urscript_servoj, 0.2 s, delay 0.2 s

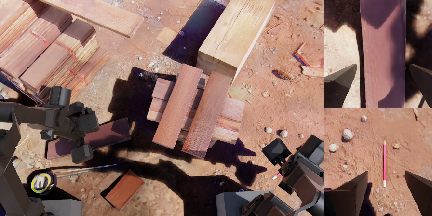R joints -41 73 9 -4 7 15, 133 -423 78, 20 -34 -92, -85 -53 1, 56. L joints -7 117 42 -10 22 69, 271 183 23, 3 -38 -93, -97 -22 5, 84. Camera 13 -28 975, 34 -2 -94, -4 -100 1
servoj([-0.7196, 1.2751, 0.1658, -0.0717, 0.1218, 0.2669]) # right
rq_move(88) # right
servoj([-0.1179, 2.0489, 0.7337, -0.1680, 0.3784, 1.2087]) # left
rq_move(6) # left

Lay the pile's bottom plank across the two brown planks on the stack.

servoj([-0.7185, 1.2826, 0.1770, -0.0776, 0.1214, 0.2629]) # right
rq_move(84) # right
servoj([-0.1186, 2.0923, 0.7329, -0.1238, 0.3779, 1.2079]) # left
rq_move(120) # left
